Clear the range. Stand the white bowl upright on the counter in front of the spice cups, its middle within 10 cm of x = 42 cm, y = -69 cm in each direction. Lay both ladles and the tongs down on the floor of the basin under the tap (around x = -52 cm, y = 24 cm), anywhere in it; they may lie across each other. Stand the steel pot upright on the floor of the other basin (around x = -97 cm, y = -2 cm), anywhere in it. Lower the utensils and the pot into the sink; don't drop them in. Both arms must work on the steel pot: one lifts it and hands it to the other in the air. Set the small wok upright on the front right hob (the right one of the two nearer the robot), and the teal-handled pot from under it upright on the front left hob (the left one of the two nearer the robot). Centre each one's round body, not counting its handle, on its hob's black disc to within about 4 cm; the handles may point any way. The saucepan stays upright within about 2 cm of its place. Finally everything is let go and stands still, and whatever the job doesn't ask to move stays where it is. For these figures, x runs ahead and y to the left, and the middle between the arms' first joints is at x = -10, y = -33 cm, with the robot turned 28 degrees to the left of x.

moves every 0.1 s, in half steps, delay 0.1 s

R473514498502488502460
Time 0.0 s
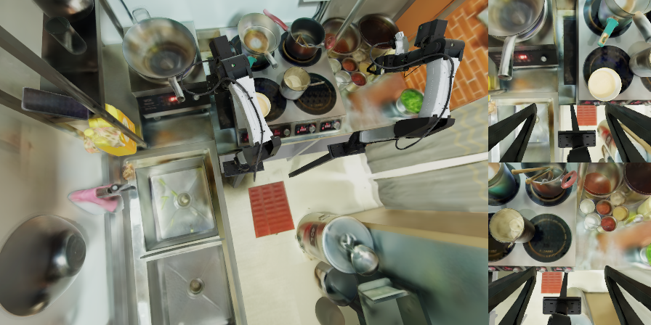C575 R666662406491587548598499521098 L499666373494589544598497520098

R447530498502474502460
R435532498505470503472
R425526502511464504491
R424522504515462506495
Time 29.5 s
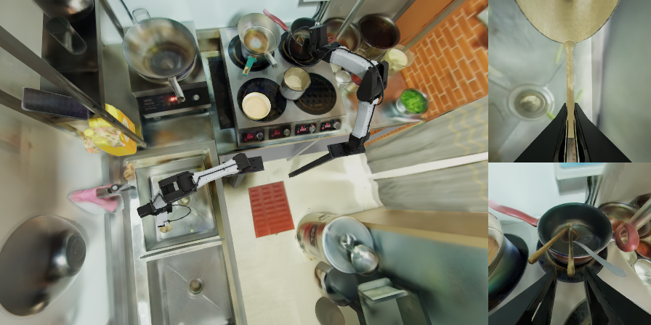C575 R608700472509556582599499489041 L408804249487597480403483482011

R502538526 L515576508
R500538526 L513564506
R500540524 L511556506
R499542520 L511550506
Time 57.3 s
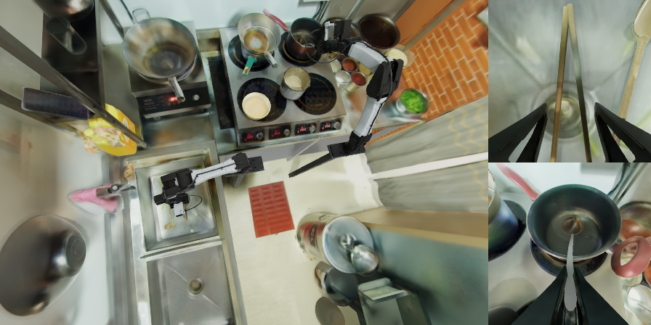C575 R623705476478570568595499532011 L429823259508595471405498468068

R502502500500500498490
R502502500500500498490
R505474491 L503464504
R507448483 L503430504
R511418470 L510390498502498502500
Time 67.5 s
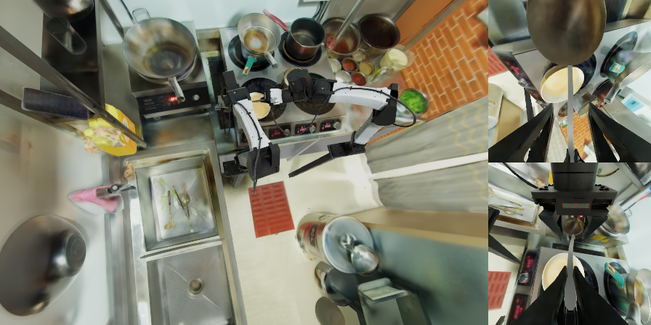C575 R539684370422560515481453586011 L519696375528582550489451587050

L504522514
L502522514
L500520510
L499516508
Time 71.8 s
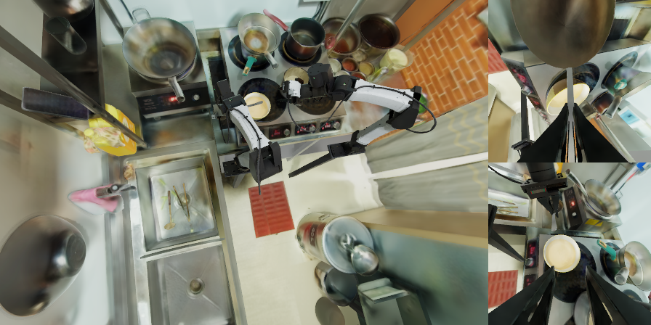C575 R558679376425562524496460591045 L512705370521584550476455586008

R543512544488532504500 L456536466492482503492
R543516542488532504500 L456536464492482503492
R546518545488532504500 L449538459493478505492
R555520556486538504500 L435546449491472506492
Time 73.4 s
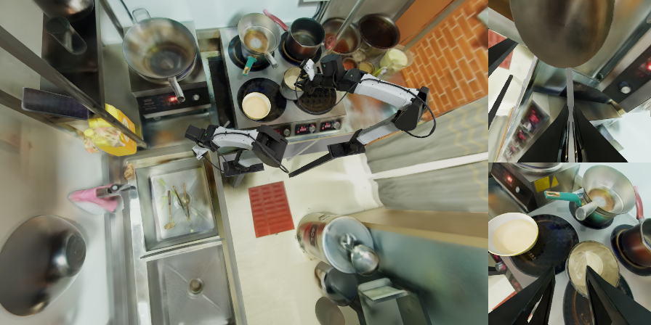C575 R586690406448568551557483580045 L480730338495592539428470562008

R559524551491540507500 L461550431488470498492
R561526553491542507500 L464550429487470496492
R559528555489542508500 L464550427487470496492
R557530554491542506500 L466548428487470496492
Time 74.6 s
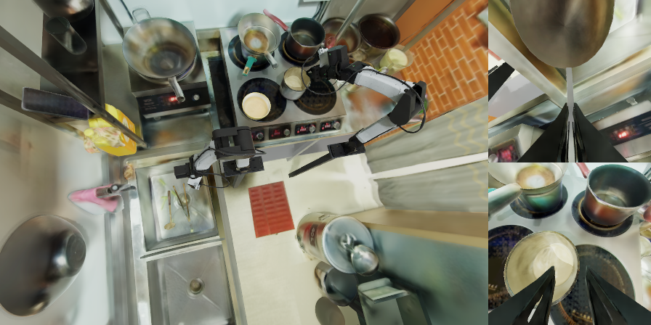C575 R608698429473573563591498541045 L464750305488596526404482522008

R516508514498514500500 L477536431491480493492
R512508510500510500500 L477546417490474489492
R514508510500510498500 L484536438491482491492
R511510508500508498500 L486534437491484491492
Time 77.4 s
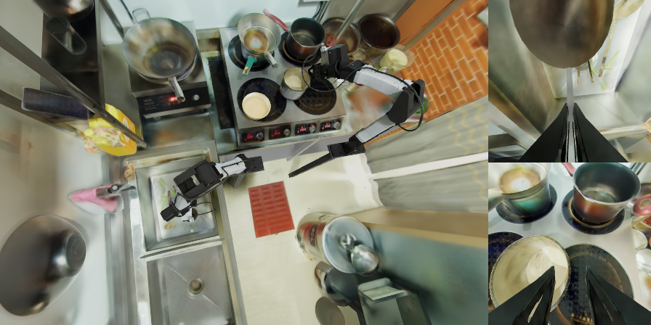C575 R610699431478573565594498534045 L449770265491599515401494484008

L516508499501496492492
L508502499
L504500499
hold
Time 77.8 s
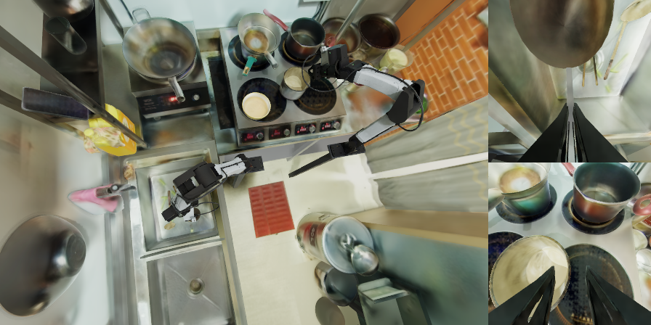C575 R610699431478573565594498534045 L452772265496599515402498482008

hold
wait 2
R497520505 L498530500
R494538511498500500500 L498560500
R490554516 L496586501
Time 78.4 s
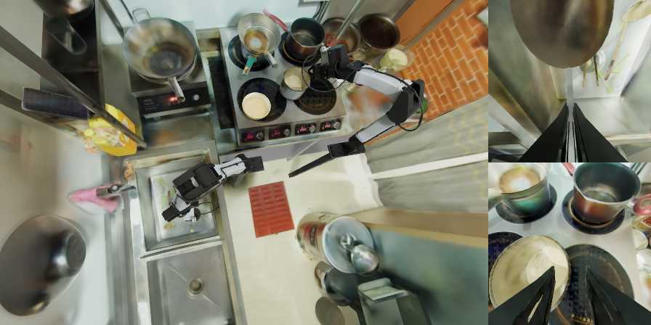C575 R610701431478573565594498535045 L452774265497599516402500482008

R490540514 L493564497
R492526513 L482560491495500507492
R490514514503498506500 L475562486494500511492
R490518516503498506500 L475580486493500509492
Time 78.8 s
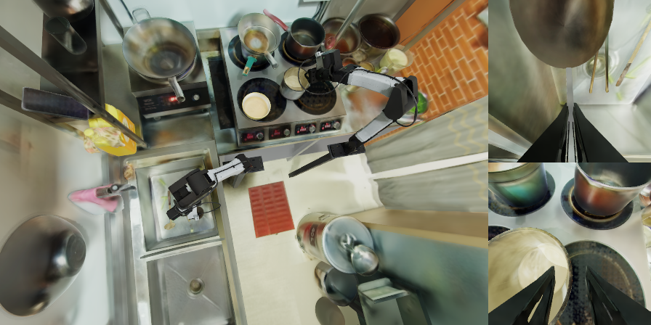C575 R609709432479575563594498535045 L454786266499598517402503482008

R494518513 L487562492495500507492
R496520513 L487562494495500507492
R496518513 L482558491495500509492
R496516515 L480566489495502509492
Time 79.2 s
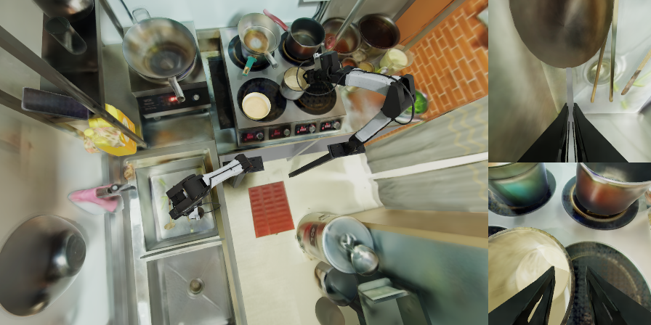C575 R608712434477574563594499535045 L453797266499599517402502481008

R498516512 L487560494497502507492
R500508510 L489548496497502505492
R499502506 L489536494497502505492
R501498506 L487528494497502507492
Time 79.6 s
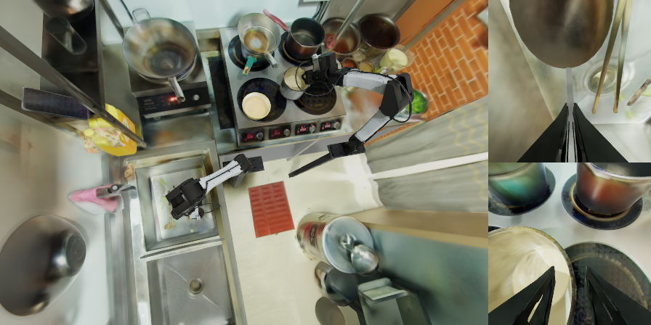C575 R608715435477574563594499535045 L452807265498599517402501481008

R501500504 L491524495497502505492
L494518499
L494518499
L496518499
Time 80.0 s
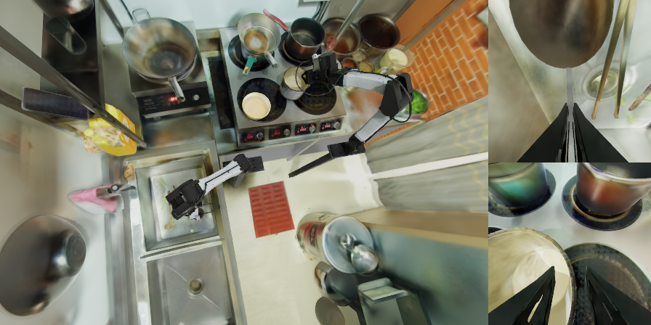C575 R608715435477574564594499535045 L452811265497599516402500481008

L496520499
L496520501
L496514501
L496508501
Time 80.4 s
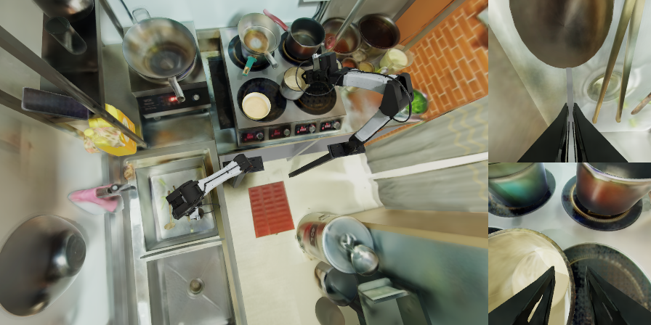C575 R608715435477574564594499535045 L451814265497599516402500481008

L496502499
L496502499
L496502501
L496502501
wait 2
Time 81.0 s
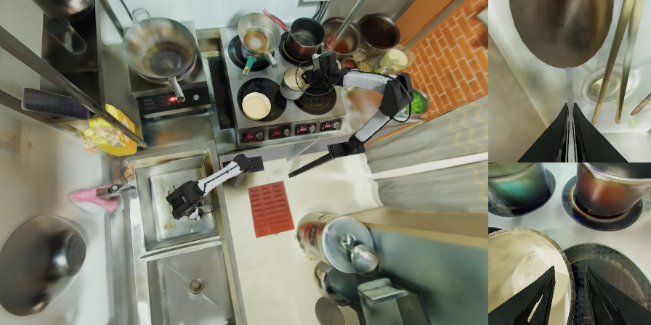C575 R608715435477574563594499535045 L451814264496599515402499481008

L503502504
L505502503
L505502505
L505502505
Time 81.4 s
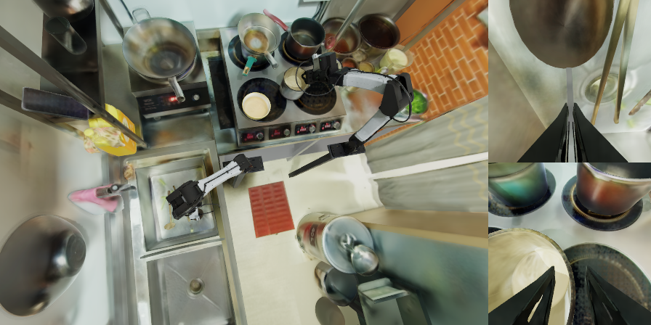C575 R608715435477574563594499535045 L450814264495599515402498481008

L505500503
hold
hold
hold
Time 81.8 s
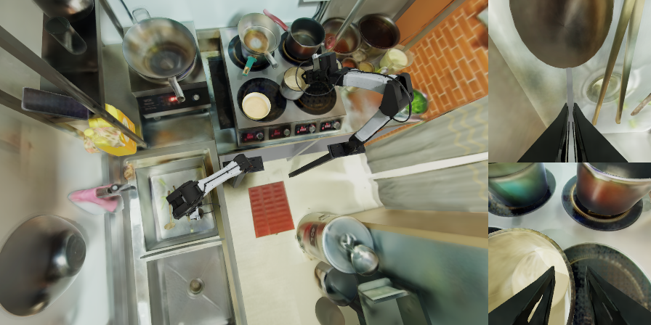C575 R608715435477574563594499535045 L451814265496599515402499481008

hold
R500500500500502500460 L500500500500500500532
R500500500500502500460 L500500500500500500532
R500500500500502500477 L500500500500500500523
R502500500500500498493
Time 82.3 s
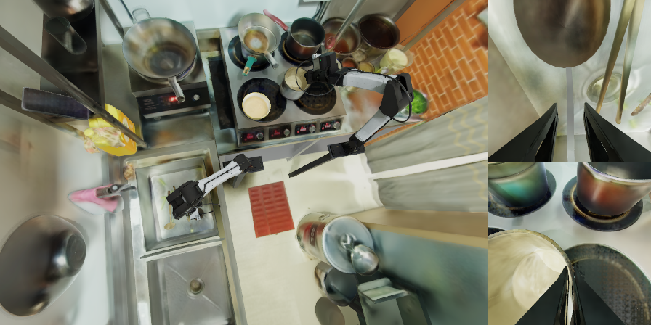C575 R608715435476573564594500535008 L451814264496599515402499482038

R502500500500500498493
R502500500500502498493
hold
L500470500
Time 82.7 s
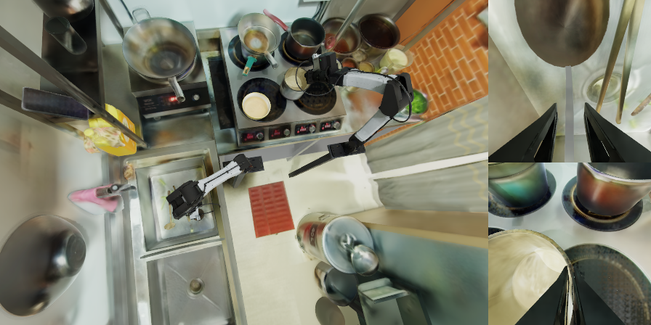C575 R608715435476573564594500535008 L451814264496599515402499482039

L500440500
L496430499
L479408495495506507500
L476400500494510511500
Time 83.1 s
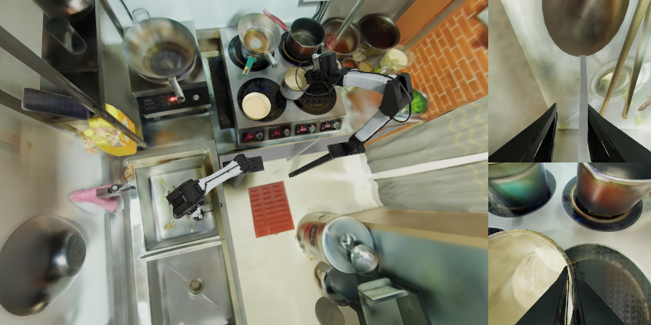C575 R608714435476573564594499535008 L455810267499599517402502482039

L485406510493514509500
L491414530494524511505
L495422543492532511505
L494434541492532511500
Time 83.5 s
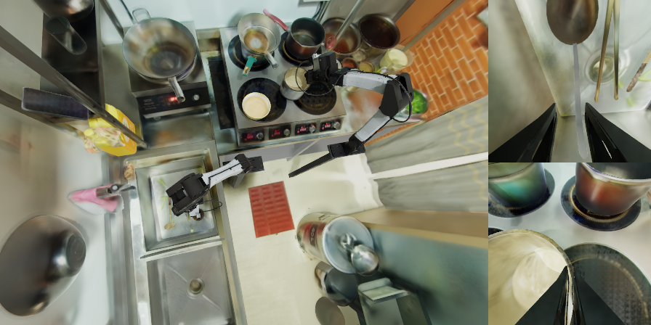C575 R608715435478574564594499534008 L456797271497599515401499489042

L488434538490536516500
L483430535487538520500
L482436529489532518500
L481434533489534520500
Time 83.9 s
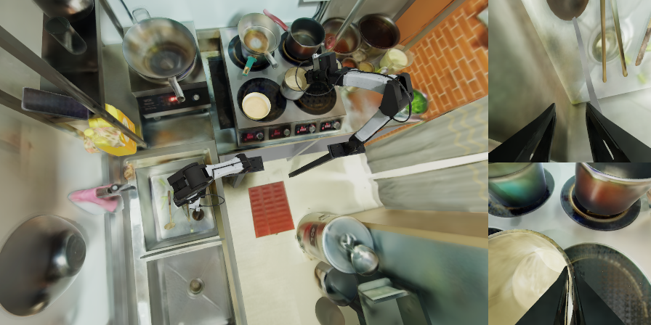C575 R608715435478574564594499534008 L459788280497599514400496508043

L479434536487536520500
L487440534489532518500
L486436539489536518500
L486434541489536520500
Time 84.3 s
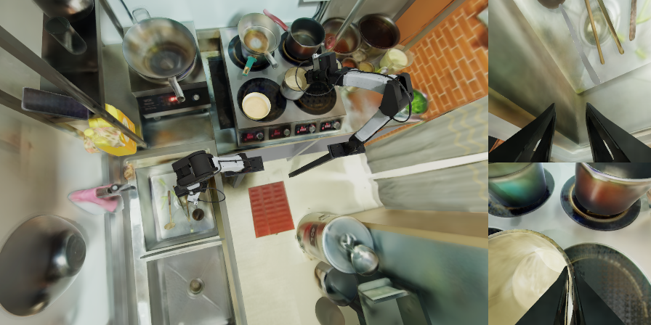C575 R608715435478574564594499534008 L461780287494599512404491525043

L488440536491532518500
L488438540491534518500
L493436544491536518500
L498444541492532515500
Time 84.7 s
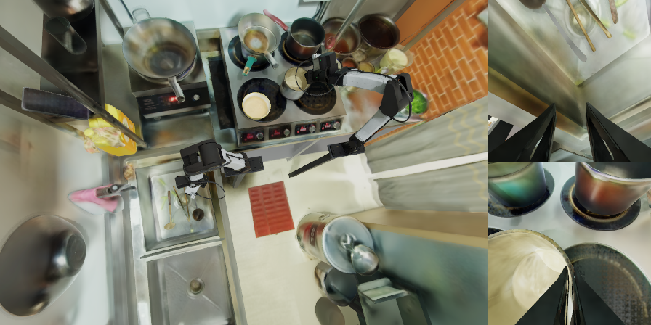C575 R608715435478574564594499534008 L462772295489599509410486542043

L503440546494534513500
L506438548494536513500
L507446543494532511500
L509442545494534513500
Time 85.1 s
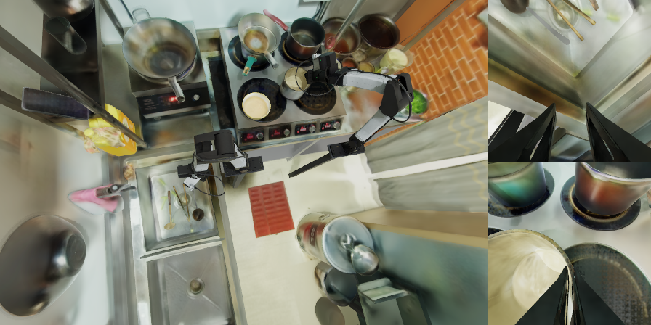C575 R608715435478574564594499534008 L463763303485598509421483559043

L514442548494536511500
L515448542495532509500
L515444544496534511500
L522444547496536511500
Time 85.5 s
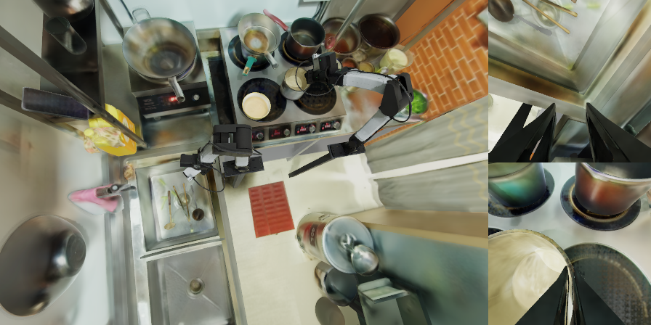C575 R608715435478574564594499534008 L466755310481598509434480573043

L519452542497530509500
L521448543497534509500
L523446545495536509500
L518454540497532509500
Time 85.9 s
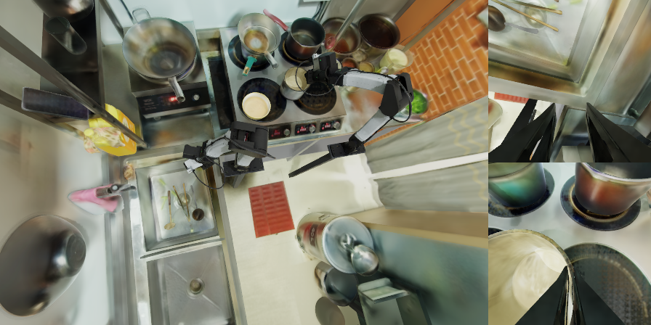C575 R608715435478574564594499534008 L469748317479597511449479583043

L521448541498534511500
L525446543498536511500
L516454536498530511500
L512446541500534512500
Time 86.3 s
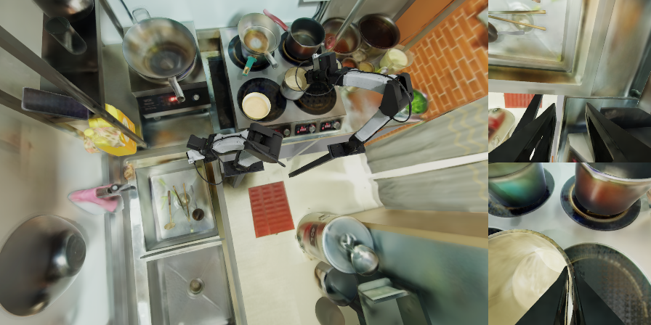C575 R608715435478574564594499534008 L473741324477596514467479592043

L513440543498536512500
L515424558499546518500
L514416563501548522500
L519418558501548520500
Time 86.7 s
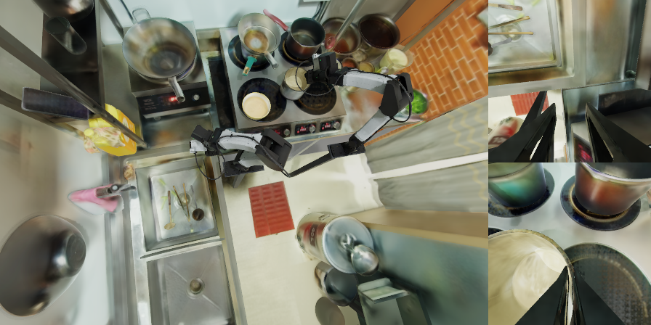C575 R608715435478574564594499534008 L478734331476595518488479597043

L525420555499548518500
L516440538500532514500
R500472500 L518438538502532514500
R500446500 L521434541503536516500
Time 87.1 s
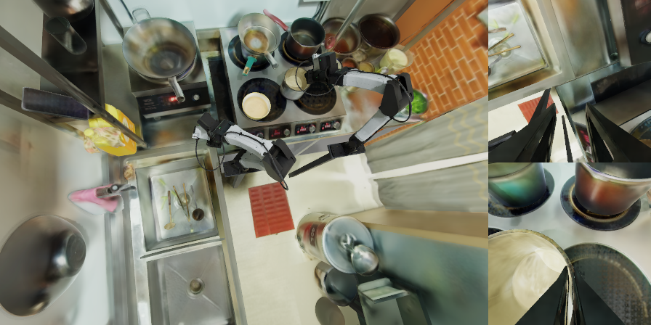C575 R608714435478574564594499534008 L482725339476594523514480597043

R500418498 L529416554505546519500
R498394498505498505493 L532406560508548523500
R485370484509494509493 L537408555507546521500
R475350470512490512493 L542412550507546521500
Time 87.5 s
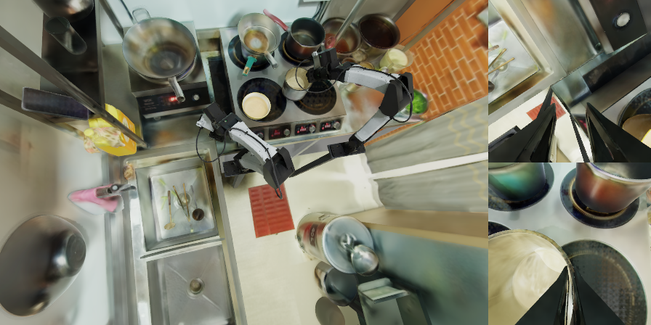C575 R609711434481579559593495536008 L488716347476592530537481591043

R459340444515482516493 L544412546507546519500
R460368452515486518493 L527432530508532515500
R454380436513480516493 L529430530510532515500
R450402439510480515493 L531434530510530515500
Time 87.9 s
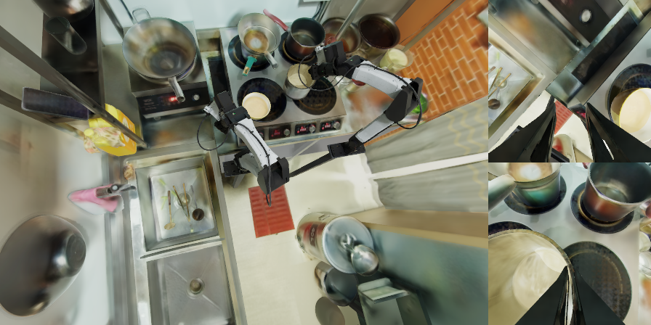C575 R605697427476578558590495544008 L495706353478591536558483580043

R441406436510478515493 L538426536513536516500
R436404439511476519493 L534426535515534516500
R430406442513476520493 L533428531515532516500
R429410446513476520493 L535428529515532516500
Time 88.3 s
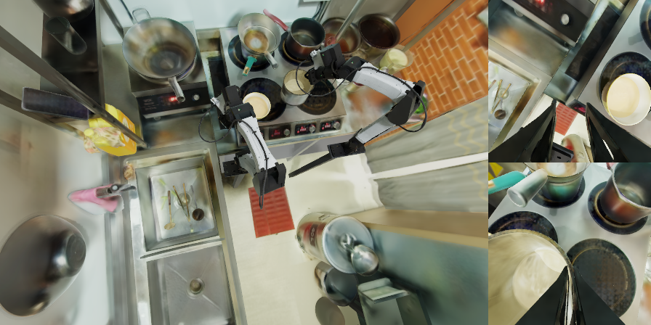C575 R597694416470580552583495556008 L501699357481589541572485567043

R427414447514476522493 L535428529514532514500
R423420447512476522493 L535428531514532514500
R421426450510476523493 L537430531514532514500
R420430454509476521493 L537432531514532514500
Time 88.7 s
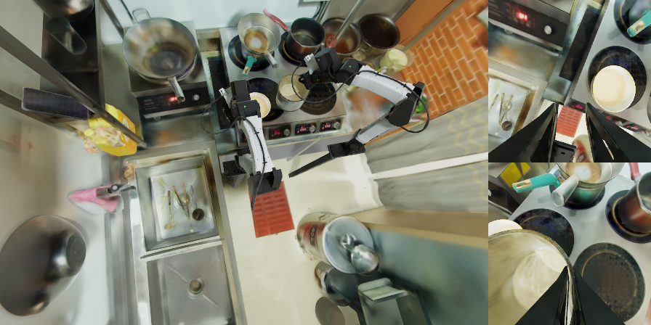C575 R587690407462579548574495567008 L508691361484587547584487553043

R414438455507476521493 L537432531514532512500
R412448455507476519493 L537430531516532512500
R414454455505476517493 L537428531516532512500
R411452459505476517493 L539428530516532512500
